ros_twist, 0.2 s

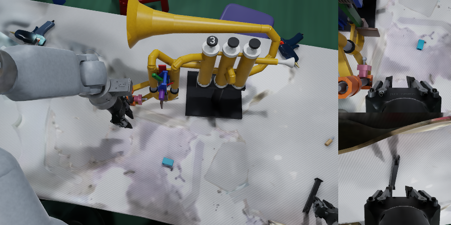R 327 -381 86, 57 -3 -82, 20 98 10, 30. L 434 259 156, 4 -26 -96, -99 -17 0, 34. Camera 95 58 1046, 41 9 -91, 21 -98 0

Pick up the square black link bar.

right_twist: {linear: {x: -0.014, y: -0.015, z: -0.006}, angular: {x: -0.03, y: 0.08, z: -0.21}}
right_gripper: {position: 0.031}
left_twist: {linear: {x: 0.002, y: 0.006, z: 0.004}, angular: {x: 0.00, y: 0.00, z: 0.00}}
left_gripper: {position: 0.034}
